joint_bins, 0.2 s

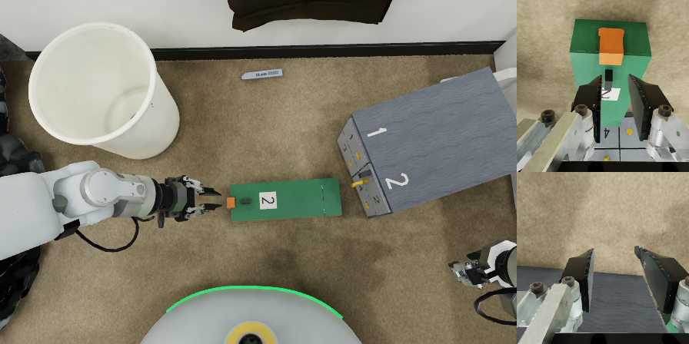R joints -9 18 -67 108 -85 48 -28, 273 -328 189, 0 0 -100, -42 91 0, 40. L joints -3 -48 96 -74 132 6 -20, 384 151 106, 6 -56 -83, 99 12 -1, 25. Camera 306 1 860, 19 8 -98, 3 -100 -7

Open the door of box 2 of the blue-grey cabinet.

128 128 128 128 128 128 128 101 121 121 121 108 116 102 140 67
